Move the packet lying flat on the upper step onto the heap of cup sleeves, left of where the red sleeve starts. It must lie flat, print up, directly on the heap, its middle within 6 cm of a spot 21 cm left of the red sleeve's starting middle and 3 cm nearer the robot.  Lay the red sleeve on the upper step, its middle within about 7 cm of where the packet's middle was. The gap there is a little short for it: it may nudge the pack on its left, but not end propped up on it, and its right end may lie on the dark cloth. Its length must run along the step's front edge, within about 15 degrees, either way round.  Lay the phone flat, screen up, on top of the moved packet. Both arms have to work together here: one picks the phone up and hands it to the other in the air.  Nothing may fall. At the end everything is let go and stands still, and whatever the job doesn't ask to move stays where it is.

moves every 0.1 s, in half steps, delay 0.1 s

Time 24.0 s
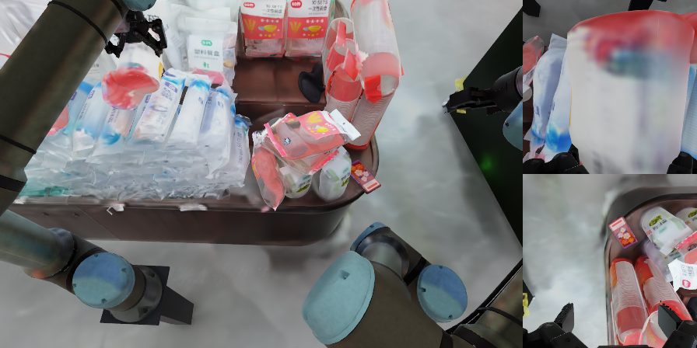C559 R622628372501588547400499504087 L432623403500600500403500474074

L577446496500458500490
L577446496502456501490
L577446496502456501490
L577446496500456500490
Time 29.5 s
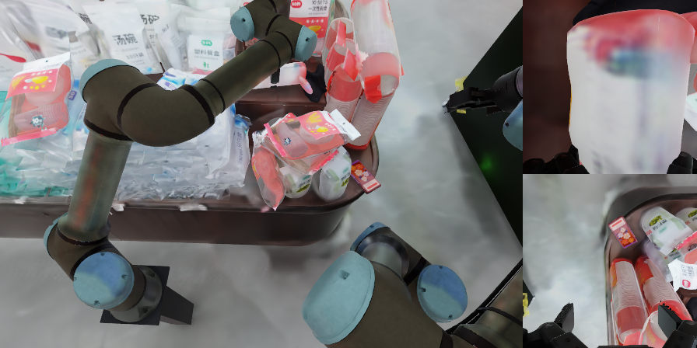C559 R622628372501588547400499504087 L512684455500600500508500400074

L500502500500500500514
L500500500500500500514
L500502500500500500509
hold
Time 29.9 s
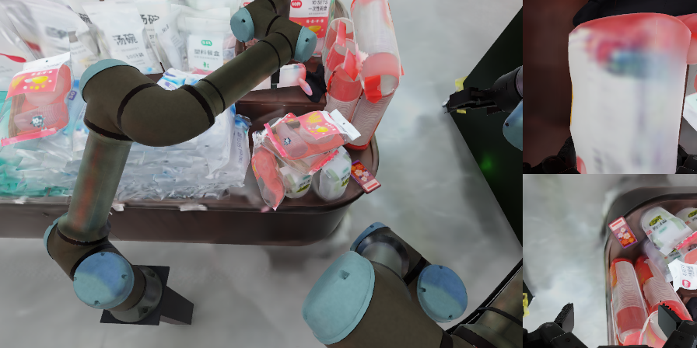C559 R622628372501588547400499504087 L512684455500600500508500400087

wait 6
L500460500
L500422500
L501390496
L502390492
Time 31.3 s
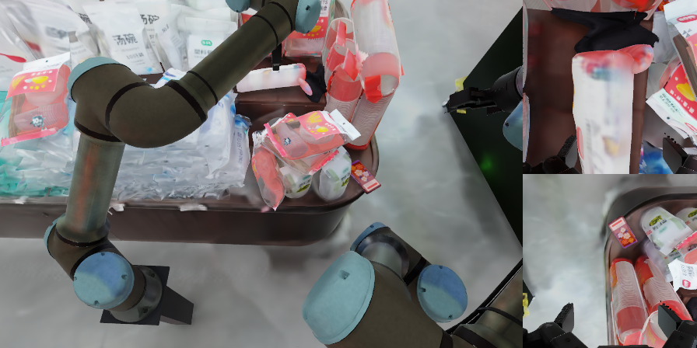C559 R622628372501588547400499504087 L514655446508600500507500400087

L527410397500504475500
L526410399502504475500
L527410397502504475500
L525412397502504475500
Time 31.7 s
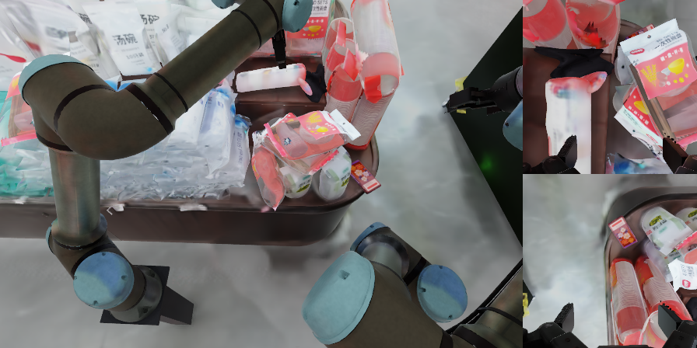C559 R622628372501588547400499504087 L518640428523597500505499400087

L525412397502506475500
L525412399500506475500
L525412399502504475500
L525412399500504475500
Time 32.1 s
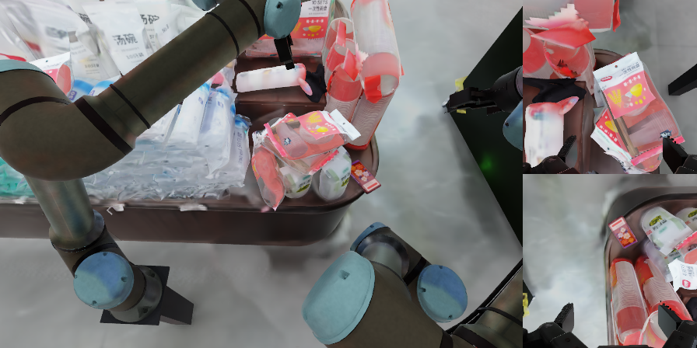C559 R622628372501588547400499504087 L522625410538593500501499400087

L525412397502504475500
L525412399500504475500
L523412396502504475500
L523412398500504475500
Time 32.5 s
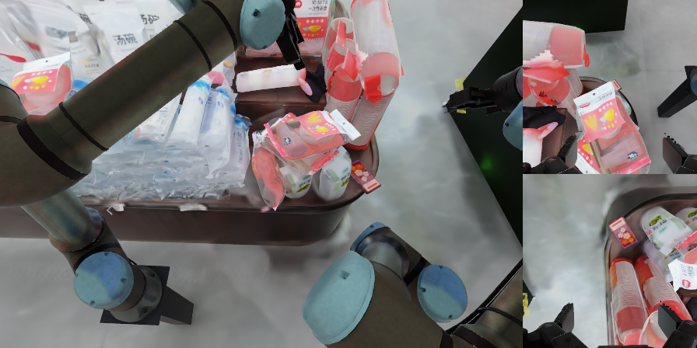C559 R622628372501588547400499504087 L527609392552586499499500400087

L515442433501504485500
L507474471500502494500
hold
hold
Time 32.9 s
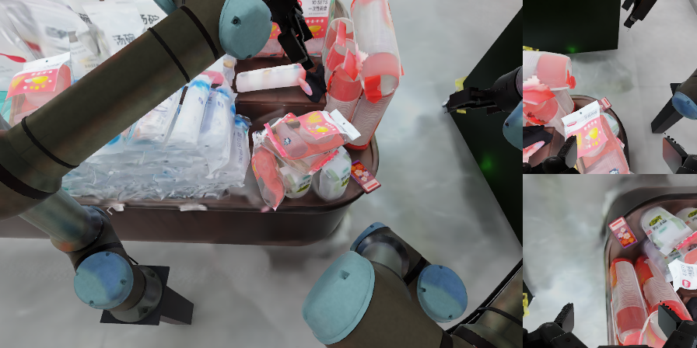C559 R622628372501588547400499504087 L529602384557582499498500400087

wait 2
R503504503
R512516514500498500500
R526536531500494500500
R537558548500490500500
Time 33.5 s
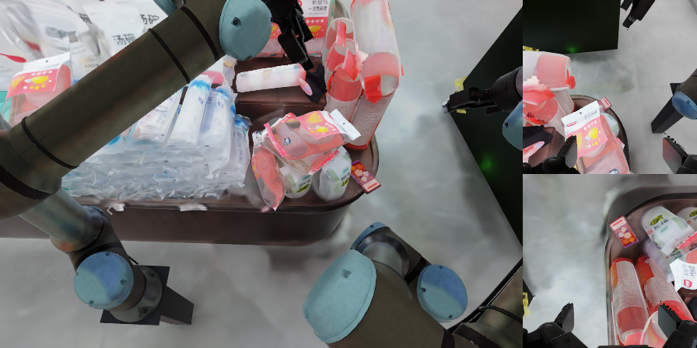C559 R624630374500588547400499502087 L529602384557582499497500400087

R545578561500488500500
R551598569501486503500
R552620572501484503500
R550638571501482503500
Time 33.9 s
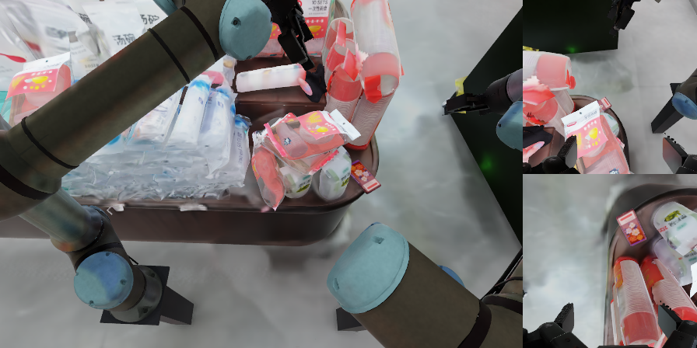C559 R633647386495588547400498494087 L529602384557582499497500400087

R543654567502480501500
R535668560502480501500
R522678549504478501500
R507682536504478501500
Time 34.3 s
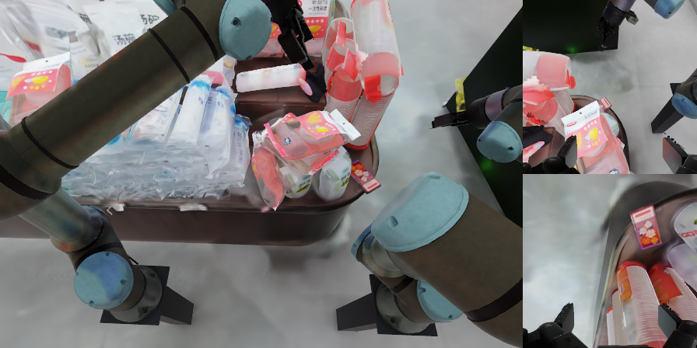C559 R640676397489587548402498482087 L529602384557582499497500400087

R491682522504478501500
R479678508504478501500
R464670495506478502500
R452656485506478502500
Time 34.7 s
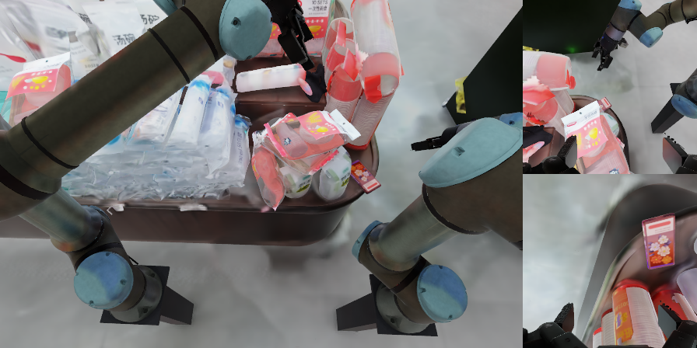C559 R637708400482586548405498468087 L529602384557582499497500400087

R444640473506480502500
R437622467504482501500
R433606461506482502500
R435586460506484502500
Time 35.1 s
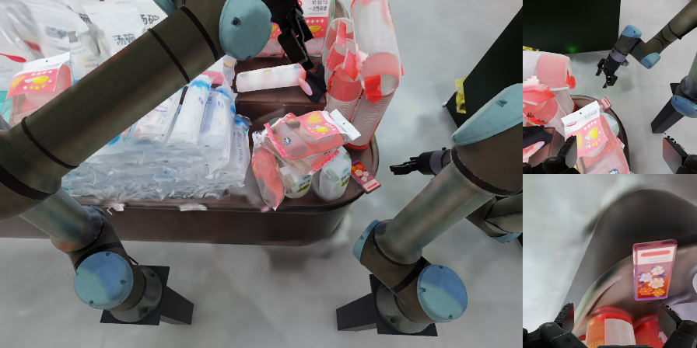C559 R626731395476584549410499457087 L529602384557582499497500400087

R439570461506486502500
R447552464504488501500
R455538471502490501500
R466526476502492501500
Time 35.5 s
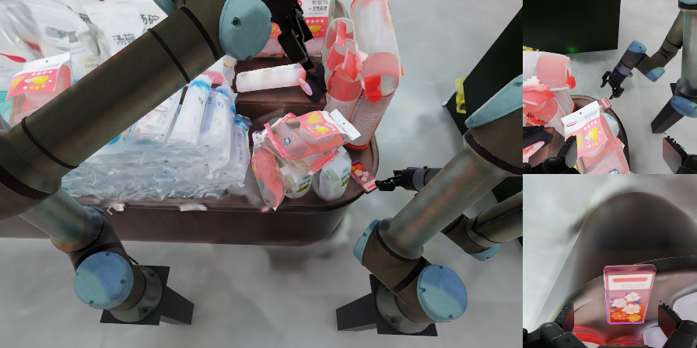C559 R616741388471582549414500450087 L529602384557582499497500400087

R479516487
R490508492
hold
hold
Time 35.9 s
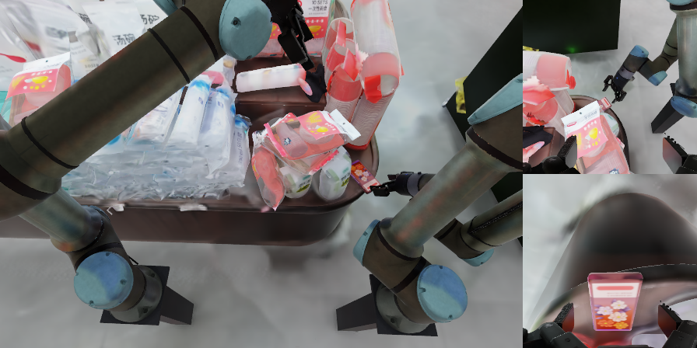C559 R614743386470582549414500448087 L529602384557582499497500400087

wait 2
R497508503
R493518508
R492524510
R494526511
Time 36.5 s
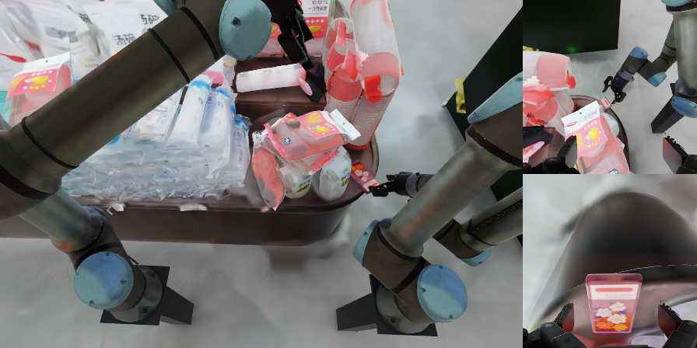C559 R613746387470582549414500448087 L529602384557582499497500400087

R494524511
R492526512
R492524512
R494524513
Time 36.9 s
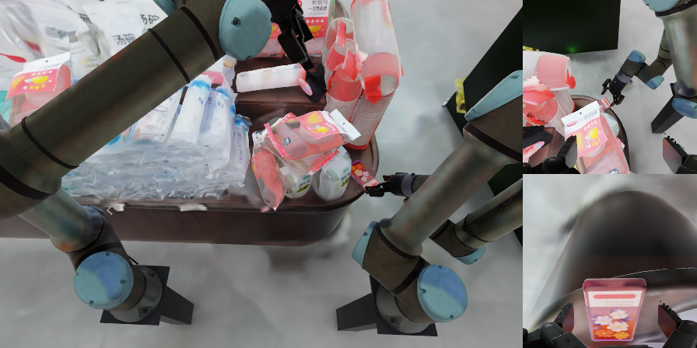C559 R611750389470582549414500448087 L529602384557582499497500400087

R494522513
R493522515
R491524514
R491524514
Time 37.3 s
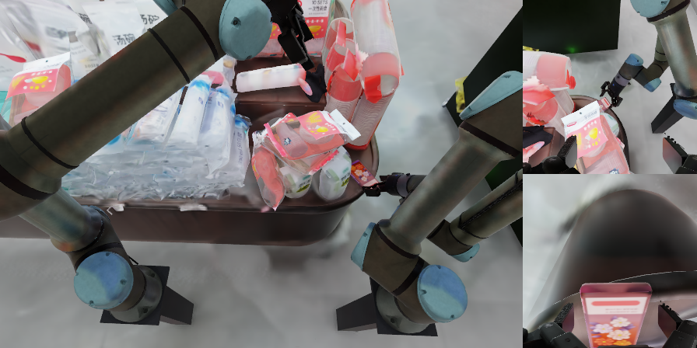C559 R610754392470582549414500448087 L529602384557582499497500400087

R495516509
R499506504
R502500501500500500460
R500500500500500500460
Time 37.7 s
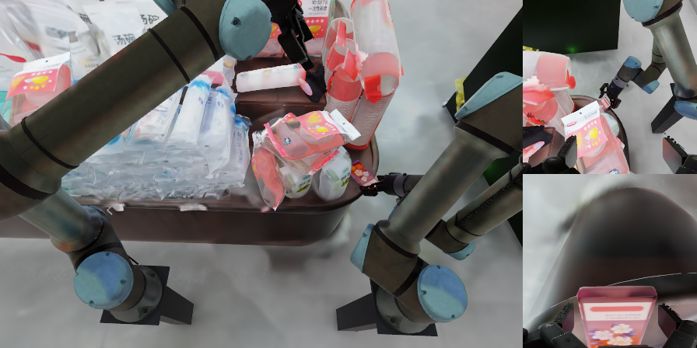C559 R609756393470582549414500448087 L529602384557582499497500400087

R500500500500500500460
R500500500500500500460
R500500500500500500460
R500500500500500500460
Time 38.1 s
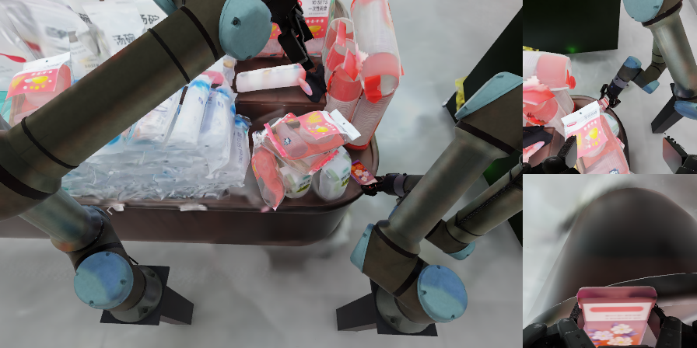C559 R609756393470582549414500448067 L529602384557582499497500400087

R500500500500500500460
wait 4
R500470500
R500440500500498500490
R507402498501486498490
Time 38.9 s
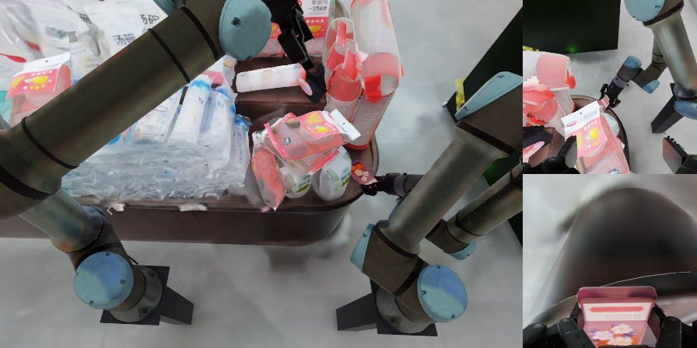C559 R609752393470582549415499448067 L529602384557582499497500400087

R512392495501472498490
R519378494503460499490
R521376494502458501490
R521374492502456501490
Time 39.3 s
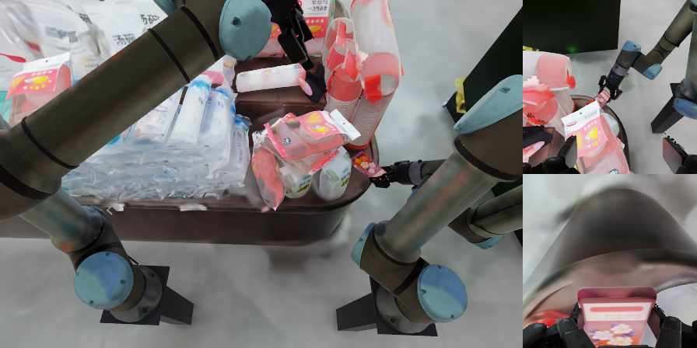C559 R612732391460582541427499431067 L529602384557582499497500400087

R521374492500456500490
R521374492501454498490
R522374490501454498490
R522376490503454499490
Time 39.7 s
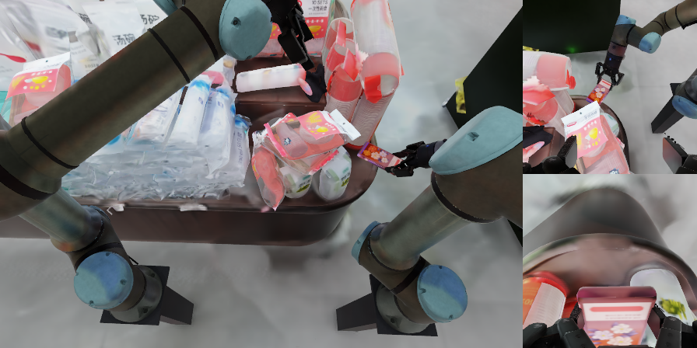C559 R615709390450582529449499414067 L529602384557582499497500400087

R522376490502456501490
R514374490500456500490
R508370490500456500490
R489368490501460498490
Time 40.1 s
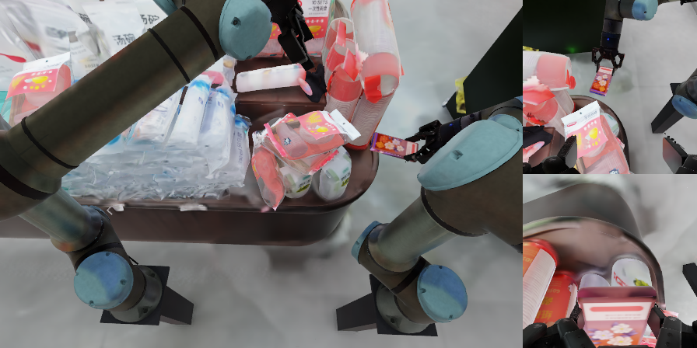C559 R618687388444582514475499403067 L529602384557582499497500400087

R476368490503464499490
R452376491500472500490
R440382491500478500490
R420394493500486500490
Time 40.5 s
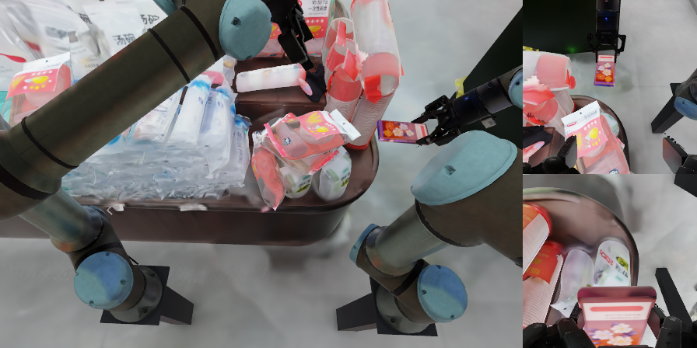C559 R611664386442582503494499400067 L529602384557582499497500400087

R410398492501492498490
R401408495
R399412494
R396414496
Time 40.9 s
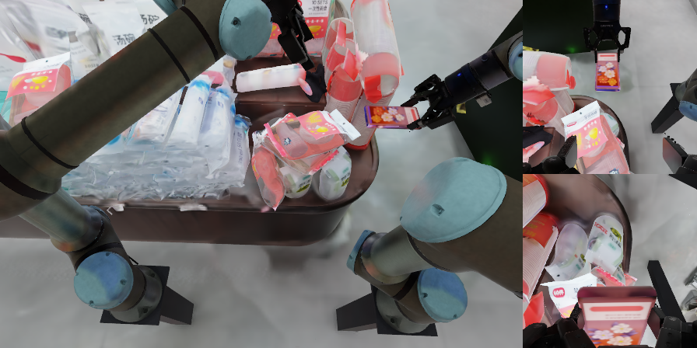C559 R595647385443582501497500400067 L529602384557582499497500400087

R394414495
R394414495
R395414493
R397414494
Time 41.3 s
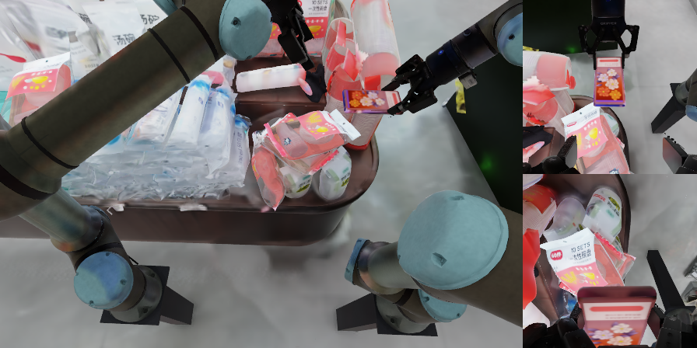C559 R576632384443582501497500400067 L529602384557582499497500400087

R395414493
R395414493
R395414493
R434446497
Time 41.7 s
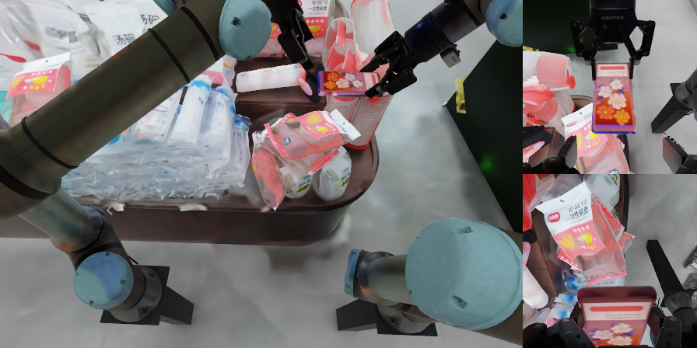C559 R557617383443582501497500400067 L529602384557582499497500400087

R471478499
hold
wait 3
L518528502
L548578501501500498500
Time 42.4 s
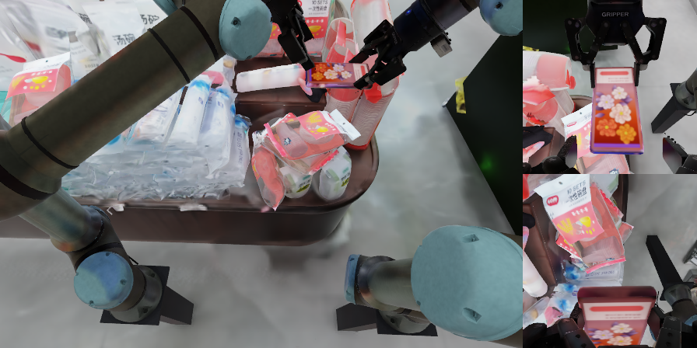C559 R553614383443582501497500400067 L529602384557582499497500400087

L561602499
L540570498
L513524500
hold
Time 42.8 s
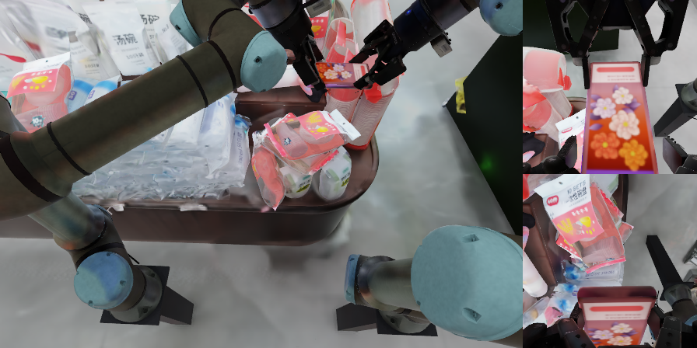C559 R553614383443582501497500400067 L537615383558582499497500400087

hold
hold
L499502502500498500460
L499502502500498500460
L500500500500500500460
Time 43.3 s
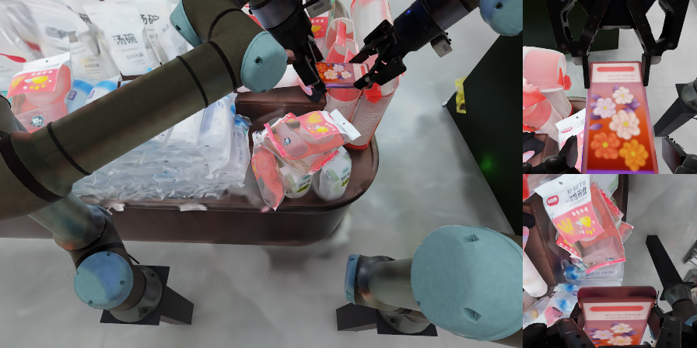C559 R553614383443582501497500400067 L537615384558582499498500400070

L501498498501500498460
L501498498500500500460
L501498498500500500460
L500498500500500500460
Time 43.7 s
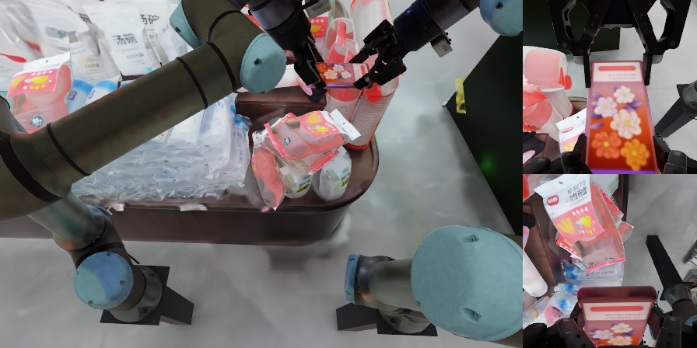C559 R553614383443582501497500400067 L537615384558582499498500400067

hold
hold
hold
hold
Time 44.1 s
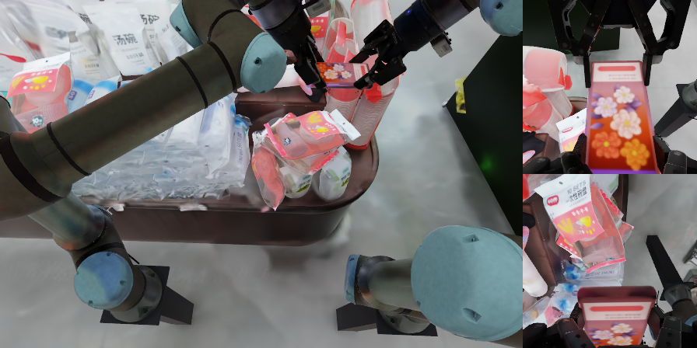C559 R553614383443582501497500400067 L537615384558581499498501400067

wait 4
R500500500500500500520
R500500500500500500520
R500500500500500500520
R500500500500500500516
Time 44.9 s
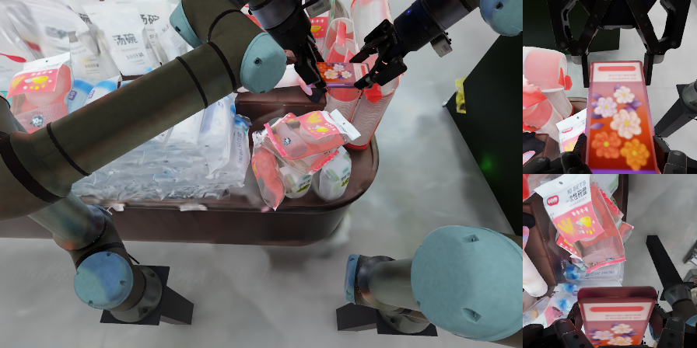C559 R553614383443582501497500400084 L537615383558581499498501400067

hold
hold
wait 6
R515478501
R530456499
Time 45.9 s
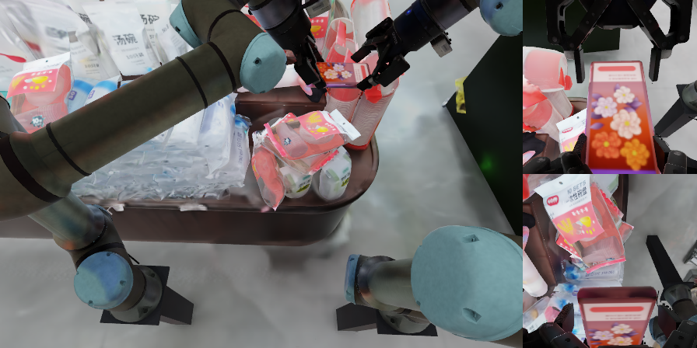C559 R554613383443582501497500400087 L537615384558581499498501400067

R551428500
R559418498
R567406501
R568404499
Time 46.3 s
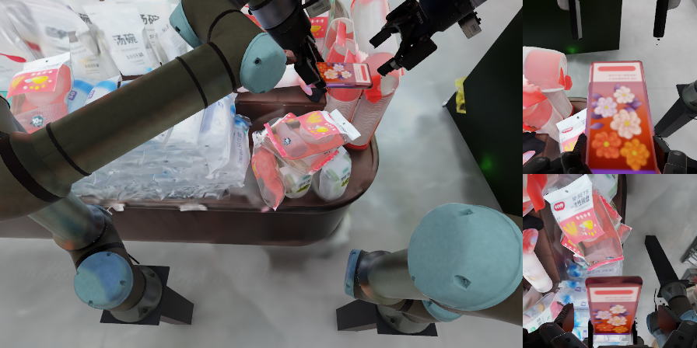C559 R564599383443582501497500400087 L537615384558581499498501400067

R544440500
R519476500
hold
hold
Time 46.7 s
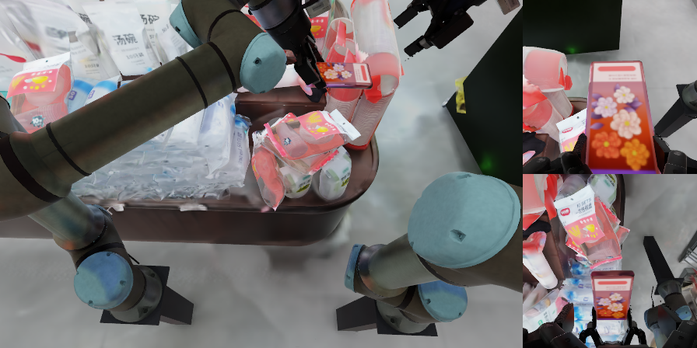C559 R569591383443582501497500400087 L537615384558581499498501400067

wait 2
L491500510500498500490
L459502535500488500490
L410504570499474502490
L355504602499458502490
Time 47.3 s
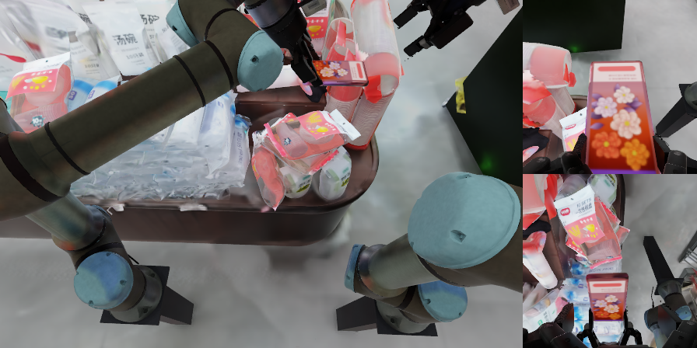C559 R569591383443582501497500400087 L530616389558582503505500400067

L307504622499448502490
L260506630500438500490
L221508622500428500490
L308506574500450500490
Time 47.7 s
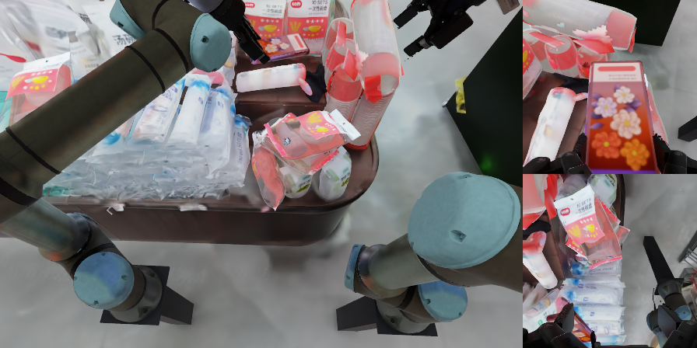C559 R569591383443582501497500400087 L490617411552582523540500409067

L292508557499448502490
L257510543500440500490
L278510537500446500490
L276510511502444501490
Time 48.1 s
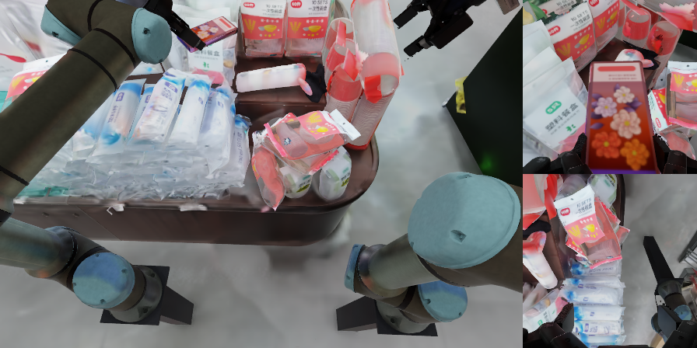C559 R569591383443582501497500400087 L448619420540582540571500429067

L254514487500438500490
L275514486500442500490
L293512464501446498490
L285518443502442501490
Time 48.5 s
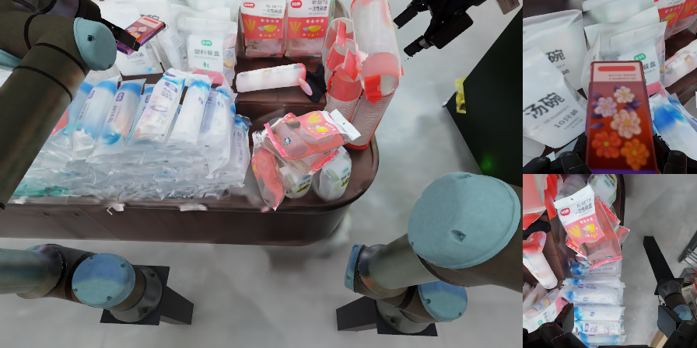C559 R569591383443582501497500400087 L415621418527582550588500453067

L305516445502448501490
L333514433502452501490
L339514420503452499490
L294522389503438499490
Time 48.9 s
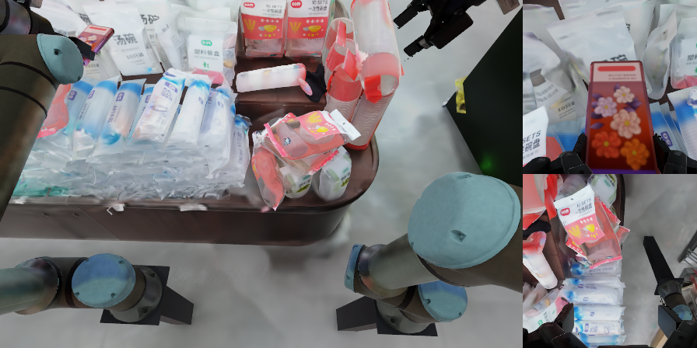C559 R569591383443582501497500400087 L377625405507582557599500488067

L342518398502450501490
L388514417500462500490
L433506447500476500490
L472502476500488500490
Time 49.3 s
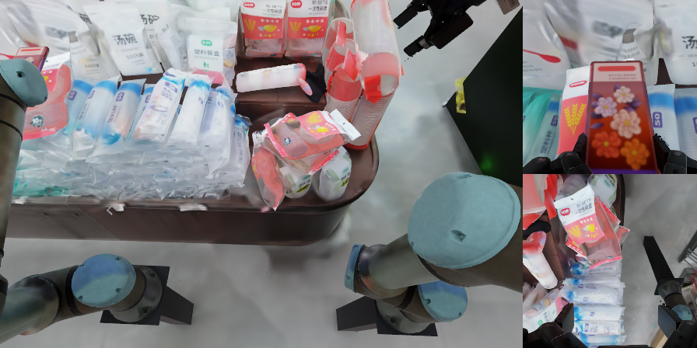C559 R569591383443582501497500400087 L354628390492582557599500514067

L494500494
hold
hold
hold
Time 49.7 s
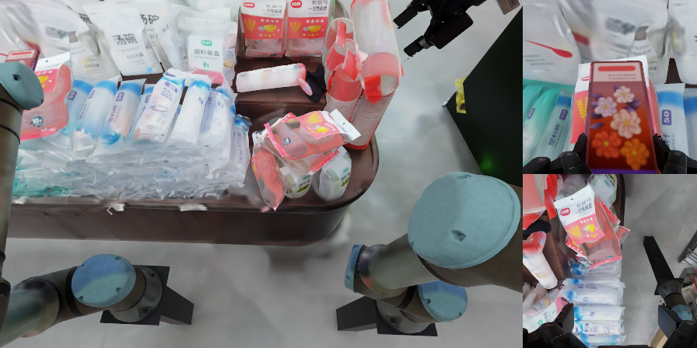C559 R569591383443582501497500400087 L353628389490582557599501516067

L501510503
L502520507
L501528509
L501528509
L499526508
L501526509
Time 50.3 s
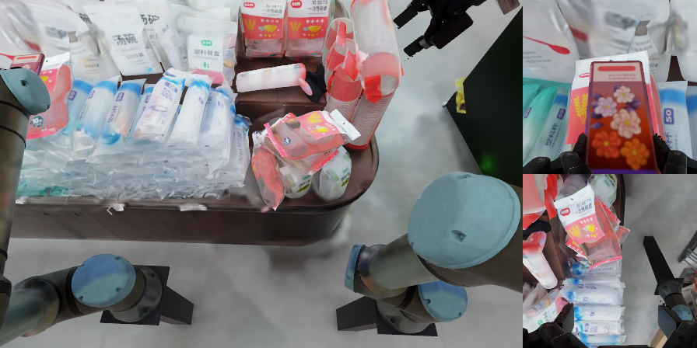C559 R569591383443582501497500400087 L353633390491582557599500516067

L499526508
L502528507503500499490
L500526506
L501524503
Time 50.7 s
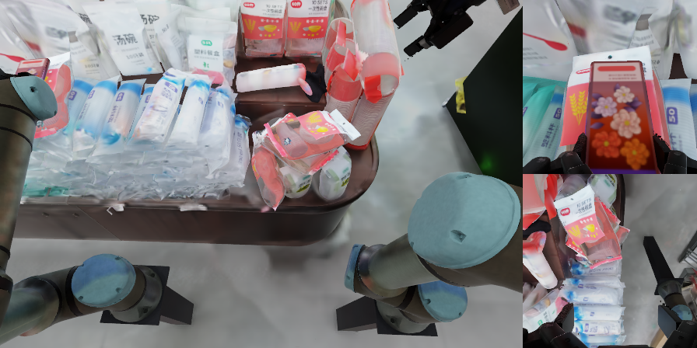C559 R569591383443582501497500400087 L353638391491581558599500516067

L497514501
L498506499
L497500501500498500521
L499498502500500500521
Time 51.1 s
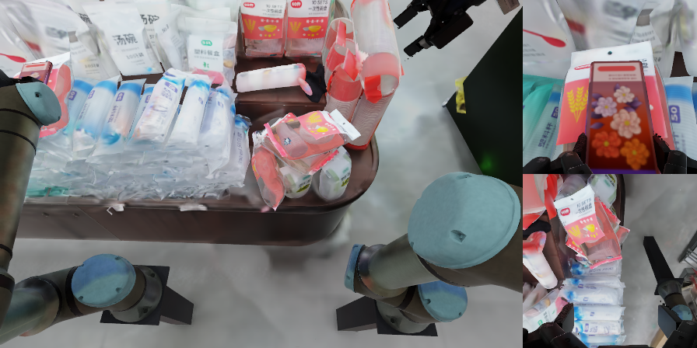C559 R569591383443582501497500400087 L353639392491581558599500516067

L499498502500500500521
L500500500500500500514
L500502500
hold
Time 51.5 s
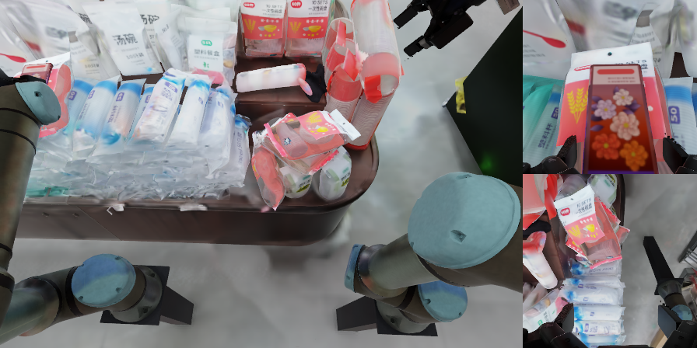C559 R569591383443582501497500400087 L353639392491581558599500516088

hold
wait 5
L503478484
L505456470
L508426448
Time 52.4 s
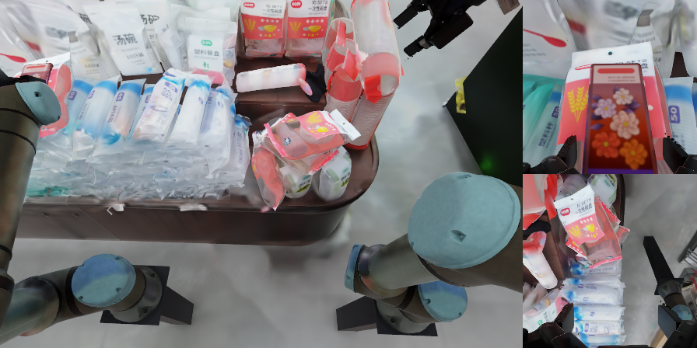C559 R569591383443582501497500400087 L354636390491581558599500516088

L509416440
L510404432
L512404432
L507436454
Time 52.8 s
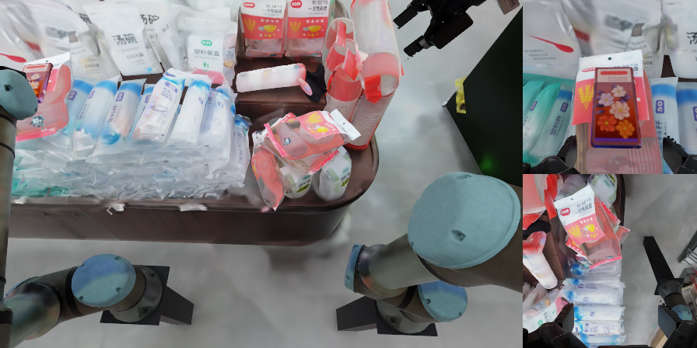C559 R569591383443582501497500400087 L355620378491581558599500516088

L502472480
hold
hold
hold
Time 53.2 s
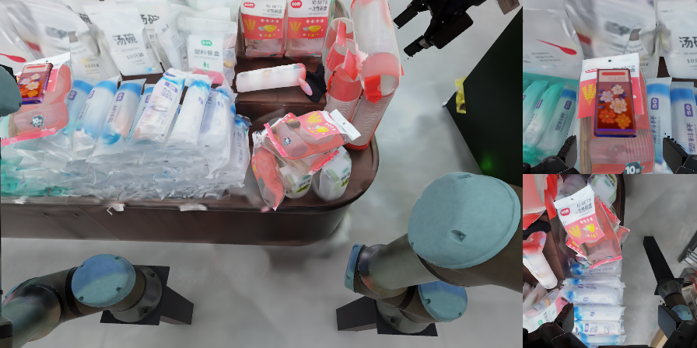C559 R569591383443582501497500400087 L356617376491581558599500516088

hold
hold
hold
hold
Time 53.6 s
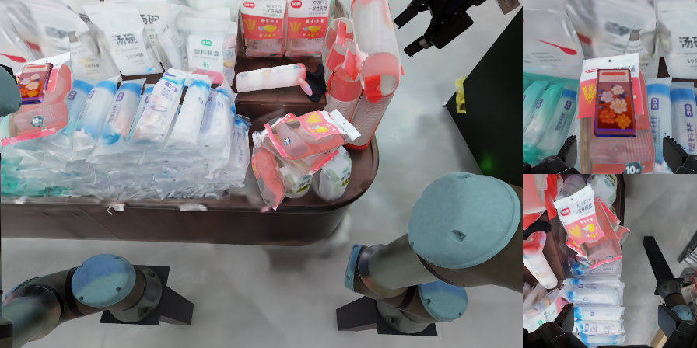C559 R569591383443582501497500400087 L356617376491581558599500516088

hold
hold
hold
hold
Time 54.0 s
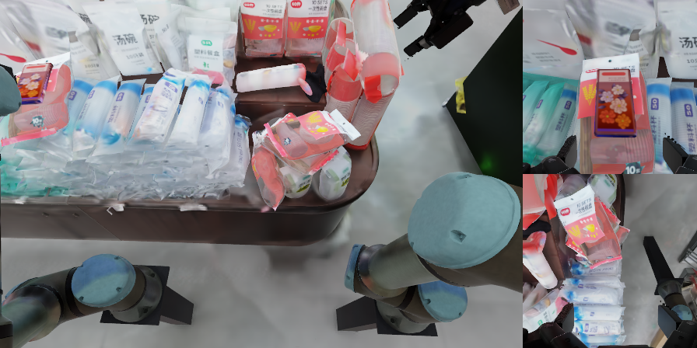C559 R569591383443582501497500400087 L356617376491581558599500516088

hold
hold
hold
